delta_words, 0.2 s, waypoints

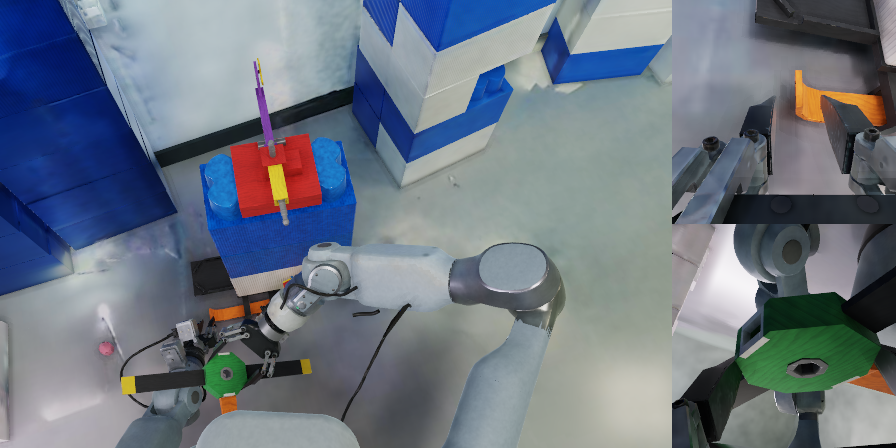R -188 1175 190, -66 51 -55, 74 36 -57, 82. L -300 1514 377, 4 68 73, 94 -27 20, 29. Camera 1570, 2 92 40, 100 -2 0

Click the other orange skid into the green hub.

R right 0 tipaway 0 close 12 L right 2 down 10 away 9 tipnear 1 cw 1 open 1
